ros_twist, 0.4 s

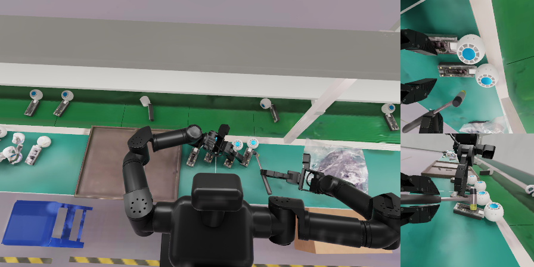R 247 -287 104, 27 81 -52, 2 -54 -84, 22. L 326 -157 62, -18 -57 -80, -33 -73 60, 53. Camera -33 44 1276, 39 0 -92, 3 -100 1

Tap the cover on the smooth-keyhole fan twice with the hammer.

right_twist: {linear: {x: -0.013, y: -0.008, z: -0.002}, angular: {x: -0.22, y: -0.07, z: -0.12}}
right_gripper: {position: 0.000}
left_twist: {linear: {x: 0.020, y: 0.046, z: -0.002}, angular: {x: 0.15, y: -0.17, z: 0.04}}
left_gripper: {position: 0.054}
